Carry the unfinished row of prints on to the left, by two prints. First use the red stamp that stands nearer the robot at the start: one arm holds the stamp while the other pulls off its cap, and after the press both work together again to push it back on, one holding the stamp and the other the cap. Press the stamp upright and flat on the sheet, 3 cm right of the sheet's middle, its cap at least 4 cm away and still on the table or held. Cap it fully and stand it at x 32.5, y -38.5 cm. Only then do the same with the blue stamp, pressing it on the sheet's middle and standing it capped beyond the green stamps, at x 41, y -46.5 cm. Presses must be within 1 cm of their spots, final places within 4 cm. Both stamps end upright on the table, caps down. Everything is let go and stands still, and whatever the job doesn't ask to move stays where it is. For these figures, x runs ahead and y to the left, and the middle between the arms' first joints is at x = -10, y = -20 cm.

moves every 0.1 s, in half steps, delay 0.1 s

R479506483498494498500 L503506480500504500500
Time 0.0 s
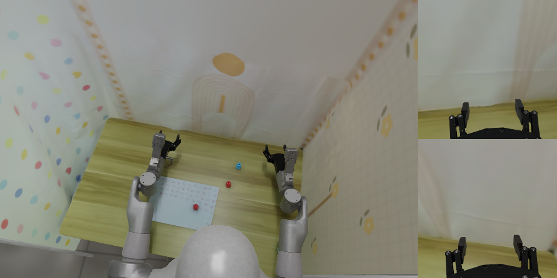C565 R574786373495530595600502504071e570778230 L460784386521529594598500478071e436778246

R458512468496488498500 L504510460500506500500
R445520457494486496495 L503516444500508500500
R445522453494486496495 L503516442500508500500
R443522451494484496494e520492459 L503520440500508500494
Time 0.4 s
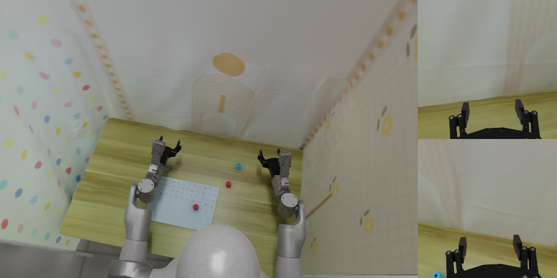C565 R564788366488532594599501513067e571778225 L461786377526528592596500473071e433777238

R443522451494484496500e522492461 L503518440500508500494
R445522453494484496500 L503520440500508500493
R443522453494484496500 L503518440500508500500
R443522451494484496495 L503520440500508500500
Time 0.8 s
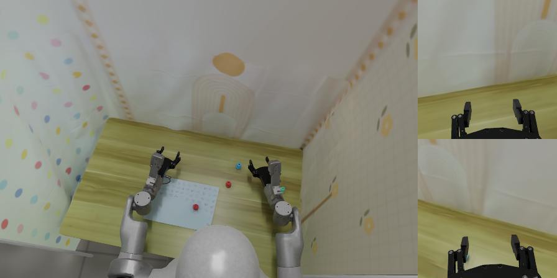C565 R554791358479536591597500522064e573776218 L462789367531527591595500468064e430775228

R441520451492482496495 L503518440500508500500
R443520451492484496494 L505518440498510498500
R443518453494484496500 L505518440498510498500
R441522451494484496500 L503518440500508500494
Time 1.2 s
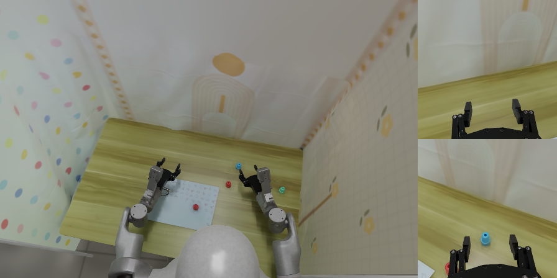C565 R543794349470540587594499533058e575775213 L463792355537527589592500462062e427771218

R443520451494484496500 L503518440500508500494
R443520451494484496495 L503518440500508500493
R443520453494484496495 L503518440500508500500
R441520453494484496494 L505520440498508500500
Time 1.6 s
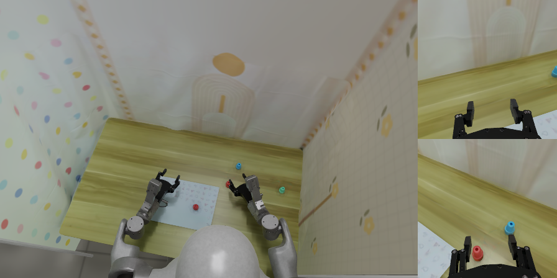C565 R531798340462544581590498543055e577773209 L464795343542526587590500456055e425766208

R441520451494482496500 L503518440500508500500
R443520451494482496500 L503516440500508500500
R445520453494484496500 L503518440498508500500
R443518453494484496495 L505518442500510500494
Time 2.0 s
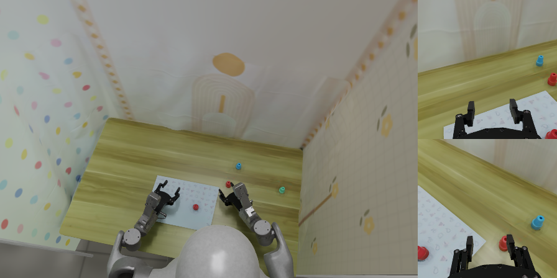C565 R520802331454548574584498554050e579772206 L465798332547525584587500451054e423760200

R441518451494484496495 L505518440500510500494
R441518451494484498494 L501520440498508500494
R443518451494484498500 L501520440498508500500
R449516457496484496500 L503518444500508500500
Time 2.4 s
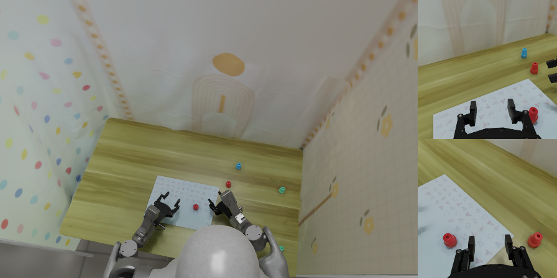C565 R508805322447552567578499563044e579771205 L466800320553525581584500445048e421754194

R456514462496488496500 L501518452
R464510472496490498500 L500516462498504500500
R479506485498494500500 L501510476
R483504489500496498495 L499506482498502500495
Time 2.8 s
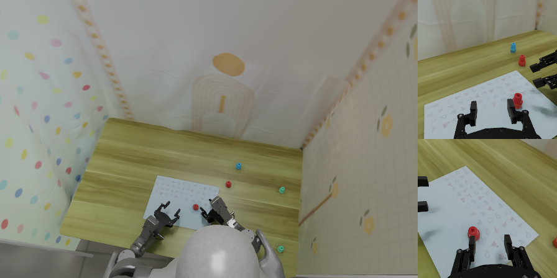C565 R500808315442555561572500569043e579771206 L467803311556525579581500442047e421749190

R481506485500496498495 L501506482500502500495
R481504485498494500500 L501506480
R485504489 L501508482500502500500
R487504491498496498500 L501506484
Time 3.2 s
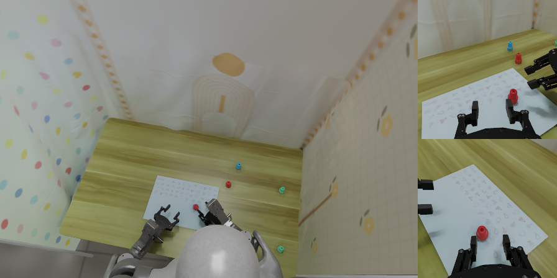C565 R496808312441555558570500571039e579771206 L467803308557524578581500441042e420748189

R487506491 L501506486498504500500
R487504491500496500500 L501506486
R487504491 L499506488
R494502494 L499504490
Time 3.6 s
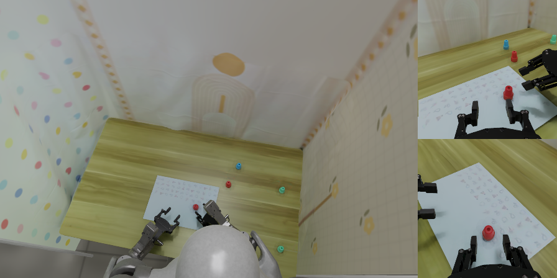C565 R494809311440556557569500573039e579772206 L467804306559524577580500439042e420747189

R498502496 L500504494
hold
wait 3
R493518510
R489532519
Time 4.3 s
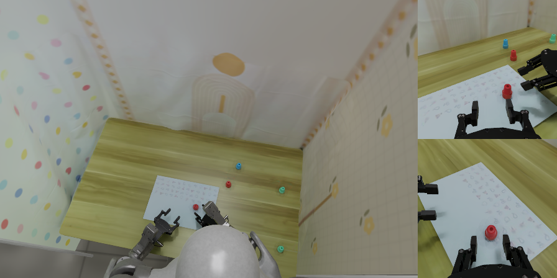C565 R493811310440556557568500573039e579772207 L467804305559525577580500439042e420746188

R489532523
R493518516
R491512515
R487510513
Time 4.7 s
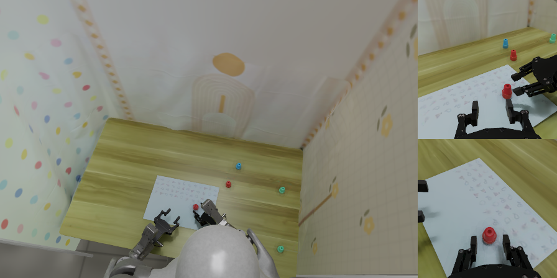C565 R492816313440556557568500573039e577773209 L467805305559525577580500439042e420746188

R487508513
R489506513
R489506513
R489506511
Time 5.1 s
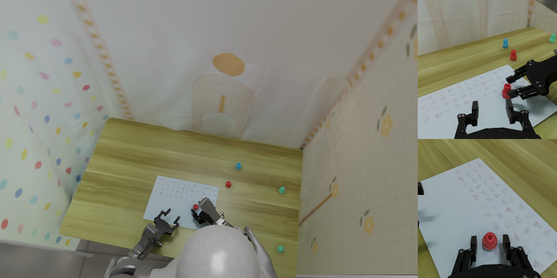C565 R490818315440556557568500573039e575774211 L467805305559525577580500439042e420746188

R492502508
R494502506500500500494
R494504506500500500494
R496502504500500500463
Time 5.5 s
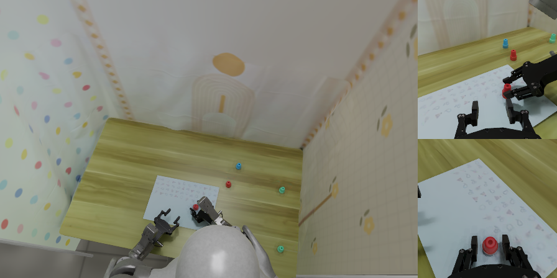C565 R489819317440556556568500573035e574775213 L467805305559525577580500439042e420746188

R498498504500500500466
R498498502500500500479
R498498502500500500483
R498498502500500500483
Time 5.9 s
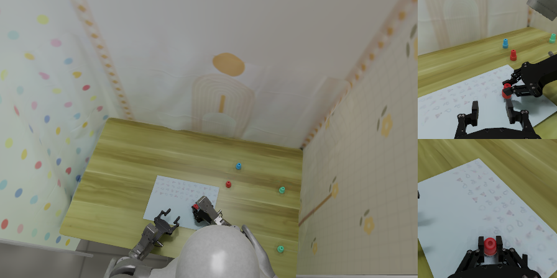C565 R488819317440557556568500573017e573775213 L467805305559525577580500439042e420746188

R498498502500500500483
R500500500
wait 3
R494478502
R490456505
R479446511502492502490 L515506515
R475456515502488502490 L528510526500502500500
R481466517502488500490 L530506532
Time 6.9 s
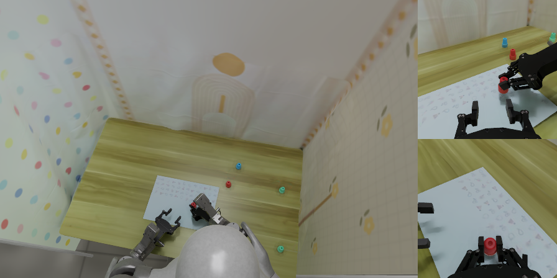C565 R485811318438557554565500576017e573776217 L470806307559525576579499439042e421748189

R483474513500490500490 L524506529
R485480511500492500490 L519504523
R486484509 L515504519
R488488507500496502490 L511502515
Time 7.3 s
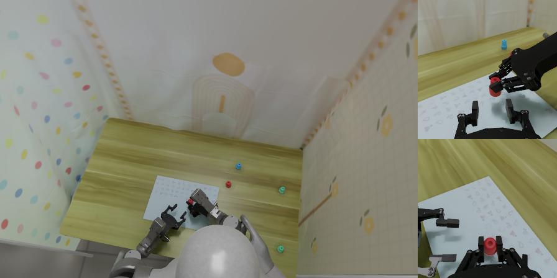C565 R483808320435557550561500579017e573777222 L474807311560525576579499439042e422753192

R490492505500496502490 L509502516
R492492506500496500490 L509502514
R490492505500496500490 L511502513502502500500
R490490505500496500490 L509504514
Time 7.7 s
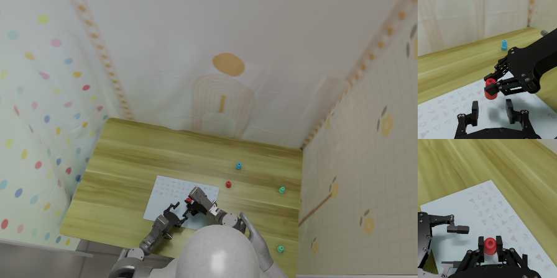C565 R481806321434557549559500581017e573777225 L476808313560525576579499438042e423755194

R494494502 L505502510
R496496502 L502498506
hold
L500498504
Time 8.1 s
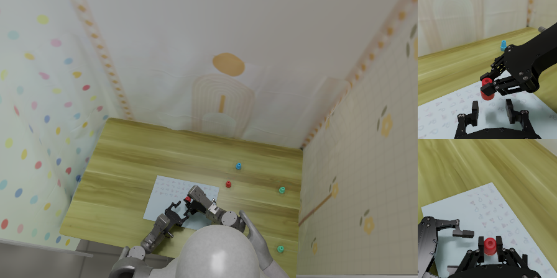C565 R480805322433557548558500581017e573778226 L477808314560524576578500438042e423756195

L500498504
L500498504
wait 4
L509506522
L521512543
L523510543500500500495
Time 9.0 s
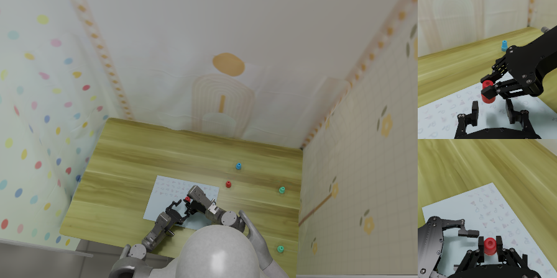C565 R480805322433557548558500582017e572778226 L478809317560525576578500438042e424758197

L520506531500500500495
L513504515500500500493
L506502508500500500495
L500504502500500500463
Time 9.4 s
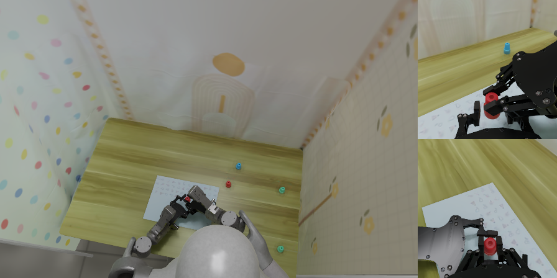C565 R480805322433557548558500582017e572778226 L482810322560524576578500438036e426762201

L500502502500500500465
L500502500500500500477
L500500500500500500477
L500500500500500500477
L500508500
L500514500
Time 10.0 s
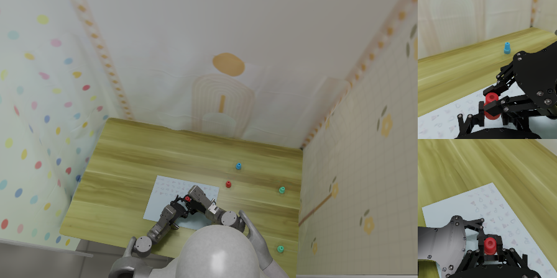C565 R480805322433557547558500582017e572778227 L482811323560524576578500438023e426763202

L500520500
L500522500
L500520500
L500516500
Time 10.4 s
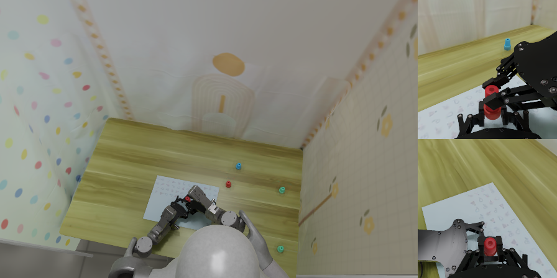C565 R480805322433557547558500582017e572778227 L482815323560525576578500438023e426763203

L485508481
L472504462
R500526500 L461504450
R500550500 L461502452
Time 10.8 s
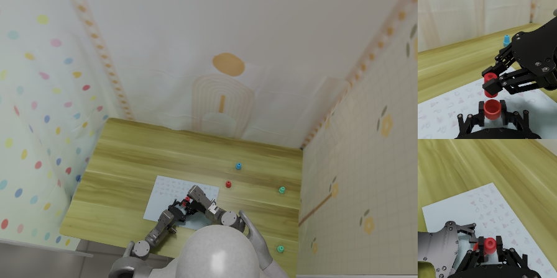C565 R480806322432556548558500582017e572778226 L477816317560524576578500438023e425761200

R502566498 L461502452
R502566498 L463502452
R502550498 L476502469
R502532498 L491502488
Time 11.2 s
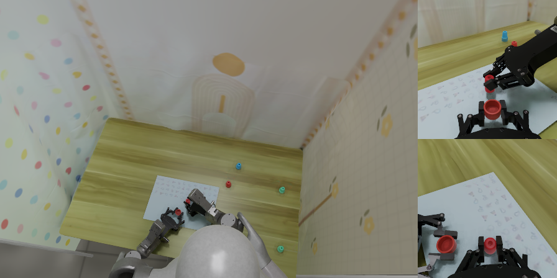C565 R480817322433557547558500582017e572778225 L471816310560524576578500438023e422756196

R502520498
R504518498
R504512498
R504510498
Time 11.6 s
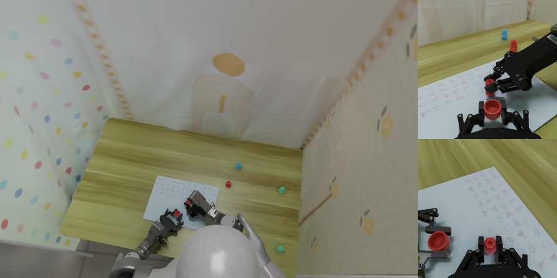C565 R480820321432556548558500582017e572778225 L471816309560525576578500438023e422755195

R504510498
R504510498
R504480500 L505498512511500513490
R504454500 L509498523519500523490
R502456502 L511496519513500515490
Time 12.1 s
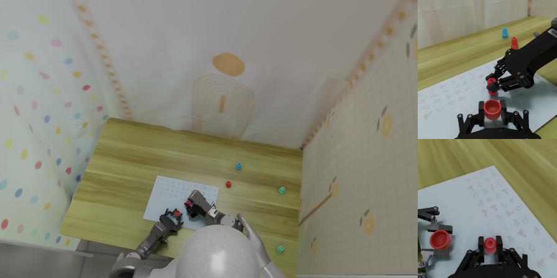C565 R480818321433557547558501582017e572778225 L471817310559525577578508438023e422755195

R502462506 L509498516511500511490
R502462504 L507500516511500513490
R500458506 L507498516511498511490
R500464506 L507498514509498510490
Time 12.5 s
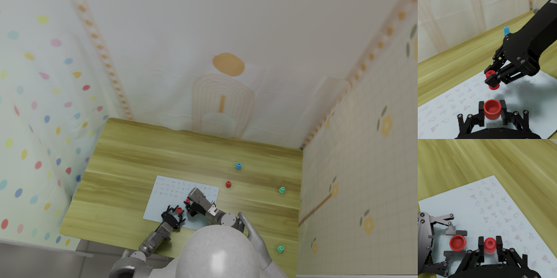C565 R480810321433557547558501582017e572778225 L472816313556524579576521439023e425757196

R500472506 L507498510506500506490
R500476506 L507498510504500504490
R500486504 L507502512506500508490
R500492504 L507502514509500512490
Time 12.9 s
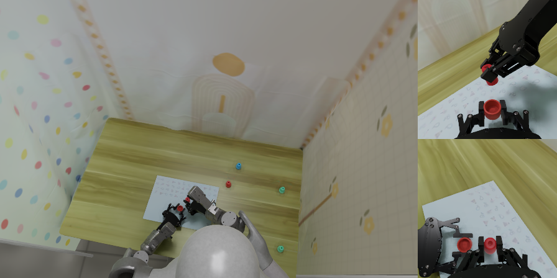C565 R480806321433557547558501582017e573778226 L473816315555524580575528440023e426758196

R500496504 L507500516511500513490
R500496504 L509498516511500513490
R500496504 L507498512509500510490
L504500506
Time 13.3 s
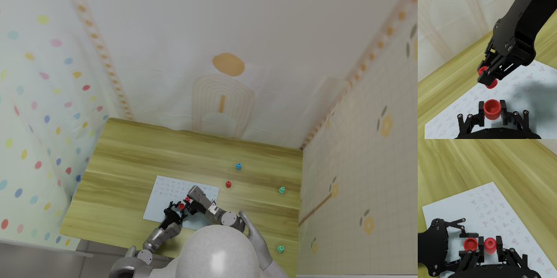C565 R480805321433557547558500582017e572778226 L474816318553523582572539443023e428760197

L502502504
hold
hold
hold
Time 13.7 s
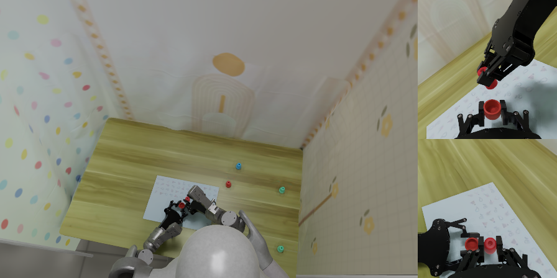C565 R480805322433557547558500582017e572778227 L475816318552522582572541443023e429761198

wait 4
L515500517
L526500533
L526498535
L517496523
L511492513
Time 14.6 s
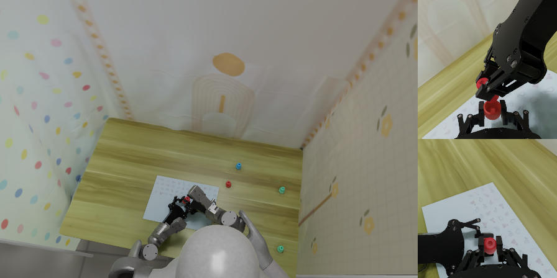C565 R480805322433557547558500582017e572778227 L479816323552522582572541443023e430764201

L506490506
L504488502
L504492498
L506494494
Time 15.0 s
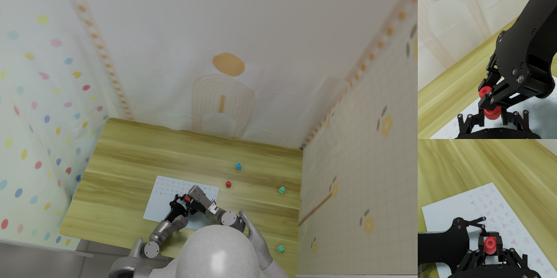C565 R480805322433557547558500582017e572778227 L480814325552522582572541443023e431764201

L506498492
L506498492
L506496494489500487490
L506494494481500475490
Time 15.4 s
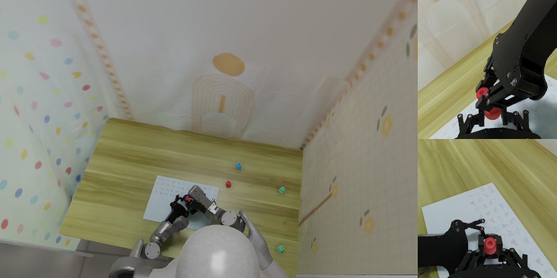C565 R480805322433557548558500581017e572778227 L481814324552523582573538443023e431764201

L504492496478500471490
L502492496478502471490
L502490496476502471490
L502488498476500471490
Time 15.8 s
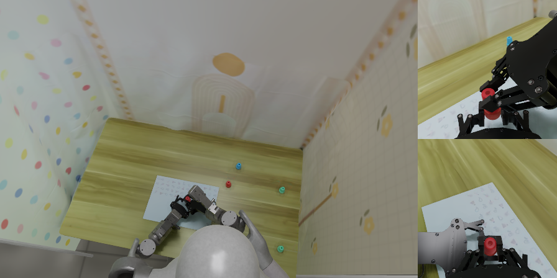C565 R480805322433557547558500582017e572778227 L482813323558525577578509438023e430763201

L500484500489500485490
L500484502
L500490500
L500494500
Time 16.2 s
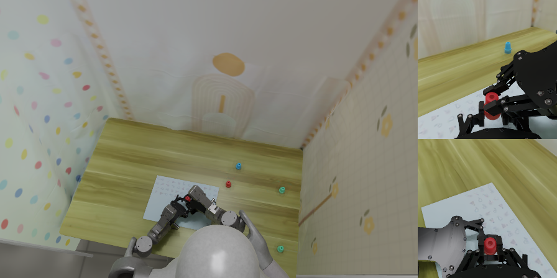C565 R480805322433557548558500581017e572778227 L482811323560525576579500438023e429763201

hold
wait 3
L500498500500500500519
L500498500500500498519
L500498500500500498517
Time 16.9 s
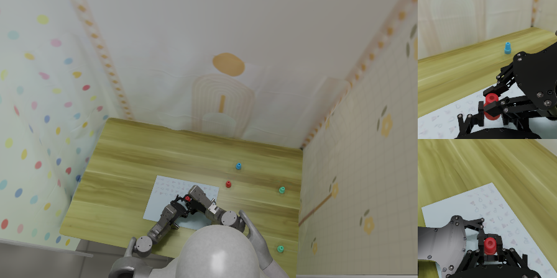C565 R480805321433557547558500582017e572778227 L482810323560524576578500438037e429763201

L498502500500500500505
L498504498
hold
hold
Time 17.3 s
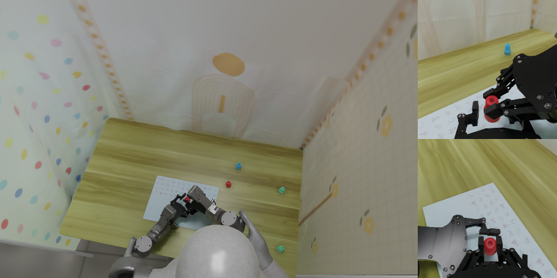C565 R480805321433557547558500582017e572778227 L482810323560524576579500438042e429763200

L483502479
L468500460
R526502506502508500490 L474502465
R553504513502516500490 L487500481
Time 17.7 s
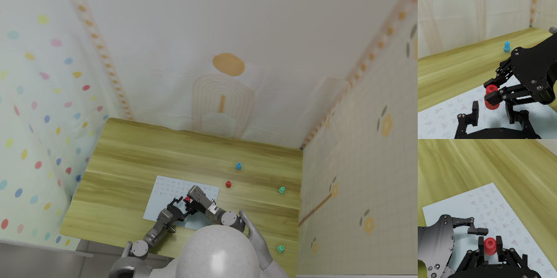C565 R481805322434557549560500580017e573777225 L477810318560524576579500438042e427760198

R567508514500520500490 L493496490
R569508514498520500490 L493496490
R571508514498520500490 L493496490
R573506516500520500490 L493496488
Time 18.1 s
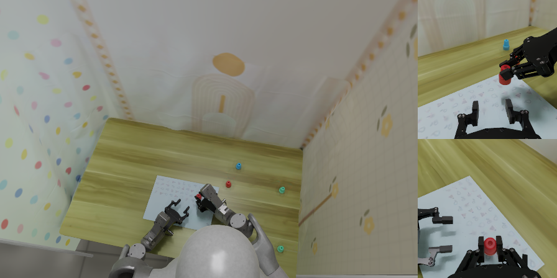C565 R495806326442557558571500571017e575776219 L476810316560524576579500438042e426758196

R571506514500520500490 L493496488
R571506514500520500490 L493496488
R571506514500520500490 L491494490
R571508516500522500490 L491496490
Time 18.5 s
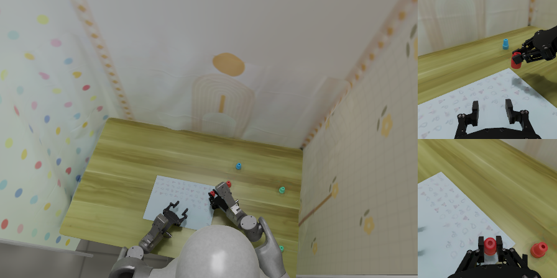C565 R508807329450557565579500561017e575775213 L475809314560524576579500438042e426757194

R571506516500522500490 L493496488
R569504516500520502490 L493496488
R567504516500520502490 L493496488
R569506516500522500490 L491496490
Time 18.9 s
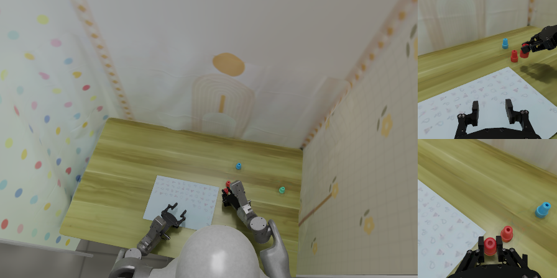C565 R525809333461557573588500547017e575774208 L473809312560524576579500438042e425755193

R569504516500522500490 L491496488
R569504516500520502490 L493496488
R569504518502520502490 L493496488
R569506518500522500490 L493494490
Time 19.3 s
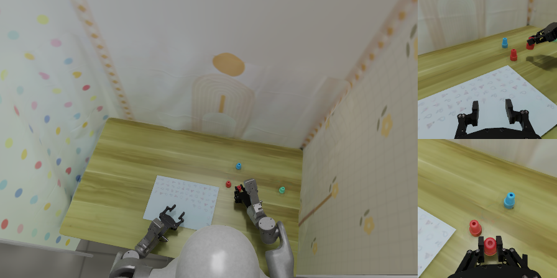C565 R539810337473556578594500533017e573773206 L471808310560524576579500438042e424753191

R569506516500522500490 L491496490
R569506516500520500490 L493496488
R541504510500512502490 L496498492
R533504510500512502490 L496496494
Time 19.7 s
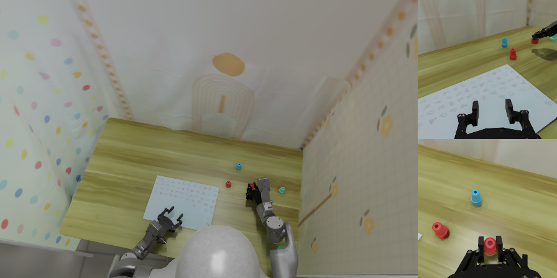C565 R551811339482557580598500522017e571773206 L470808308560524576579500438042e424751190

R537506512502514500490 L496496494
R541508512502514500490 L496496492
R522504507500508502490 L498498496
R510510505 L498498498
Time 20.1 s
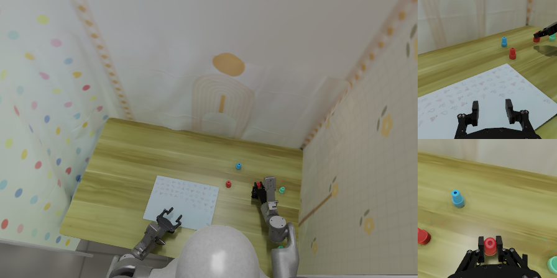C565 R558813341489557582599500513017e569774206 L469808307560524576579500438042e424750190

R504518504e512500505 L498498496
R502520504e514500503 L498498496
R502516502 L500498496
R502512502 L500498498
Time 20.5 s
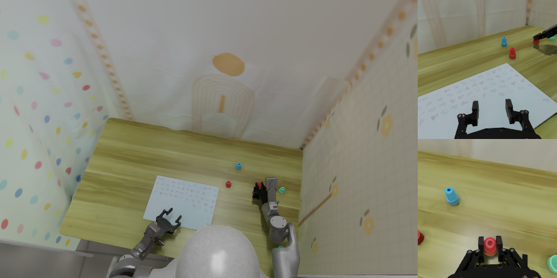C565 R560817341490557582599500512017e570774207 L469808306560524576579500438042e423750189

R502512502 L500496498
R502512504 L498496498
R500512504 L498498496
R500506502500500500522
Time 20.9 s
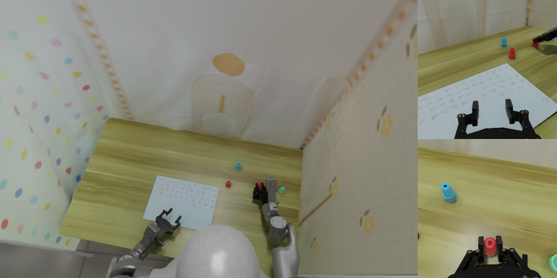C565 R560819341490557582599500512017e571774207 L468807306560524576578500438042e423750189

R498500500500500500522
R498500500500500500518
hold
hold
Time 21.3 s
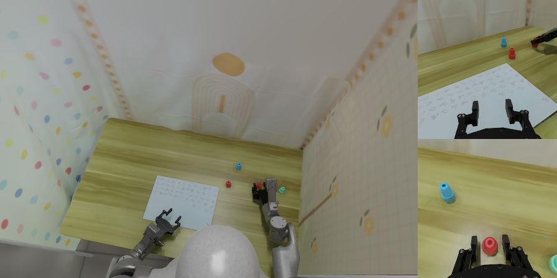C565 R561820341490557582599500512037e571774207 L468807306560524576578500438042e423749189

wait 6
R501486482
R504472462
R496470462500498500500
R485470475498494500500
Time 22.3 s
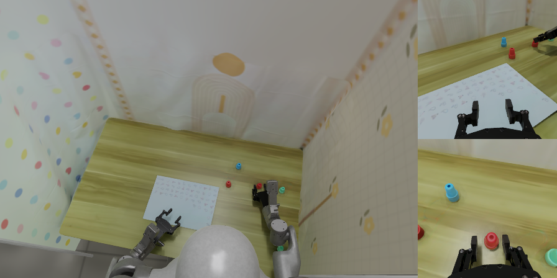C565 R560815337490556582599500513037e571773204 L468807306560524576578500438042e423749189

R470480508498490500500
R462490534500488500500
R459494548500488498500
R461494552500488498500
